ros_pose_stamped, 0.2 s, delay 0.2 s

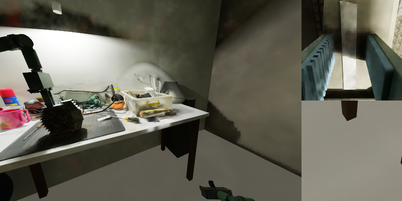R 685 -409 -473, 74 -2 -67, -2 -100 1, 86. L 615 497 164, 4 -13 -99, 86 51 -3, 26. Base. Camera 118 -1 301, 97 0 -23, 0 -100 0
right_pose: {position: {x: 0.6855, y: -0.4094, z: -0.4730}, orientation: {x: 0.915, y: -0.007, z: 0.403, w: 0.008}}
right_gripper: {position: 0.0858}
left_pose: {position: {x: 0.6150, y: 0.4975, z: 0.1640}, orientation: {x: 0.494, y: 0.867, z: -0.046, w: 0.051}}
left_gripper: {position: 0.0263}
base: {forward: 0.0000, left: 0.0000, turn_left: 0.000}

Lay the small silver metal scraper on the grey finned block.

right_pose: {position: {x: 0.6855, y: -0.4095, z: -0.4729}, orientation: {x: 0.915, y: -0.007, z: 0.403, w: 0.008}}
left_pose: {position: {x: 0.6143, y: 0.5000, z: 0.1736}, orientation: {x: 0.493, y: 0.867, z: -0.048, w: 0.051}}
left_gripper: {position: 0.0274}
